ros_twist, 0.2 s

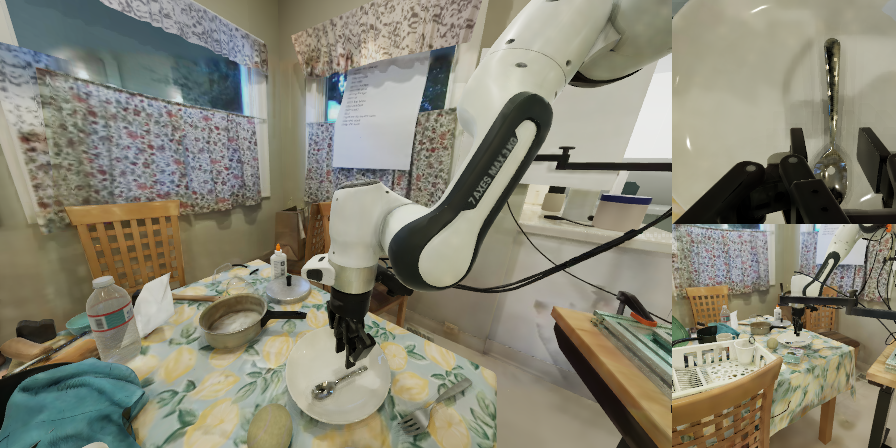R 608 98 66, 2 -1 -100, -80 60 -2, 36. Camera 497 429 434, 38 -89 -26, -91 -41 4

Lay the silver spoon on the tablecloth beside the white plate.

twist: {linear: {x: 0.002, y: 0.000, z: -0.027}, angular: {x: 0.02, y: -0.01, z: 0.00}}
gripper: {position: 0.036}
